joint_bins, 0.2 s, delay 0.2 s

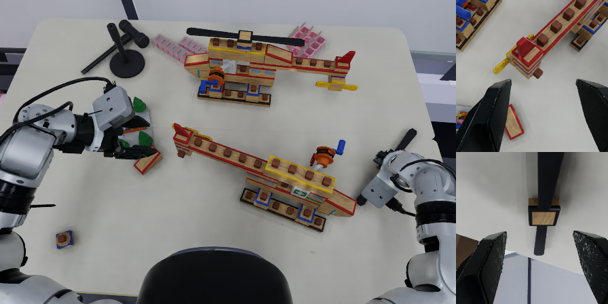R joints -45 -68 32 31 -63 -42 49, 328 -369 53, 35 -34 -87, 67 75 -2, 55. L joints -70 78 -42 5 -51 39 -66, 319 142 199, 25 -71 -66, -93 -36 4, 54. Camera 63 -5 700, 42 1 -91, 1 -100 0

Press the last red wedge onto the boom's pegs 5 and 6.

128 128 128 128 128 128 128 174 142 134 130 126 122 127 144 172
